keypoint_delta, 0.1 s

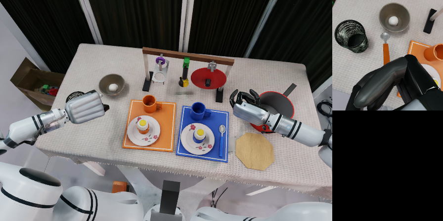R 277 627 411, 17 43 89, -98 19 10, 38, tips -24 98 118, -41 128 136, -37 79 86, -44 88 62, -63 86 55. L -242 657 366, -2 88 47, 98 -8 19, 10, tips 3 96 108, 24 109 137, 24 83 82, 40 84 70, 57 81 61. Camera 834, 0 88 47, 100 0 0

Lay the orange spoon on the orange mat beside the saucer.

R500500500507499499493502501t500500500i500500500r500500500l500500500 L532517481491491514512489519i500500500m500500500r500500500
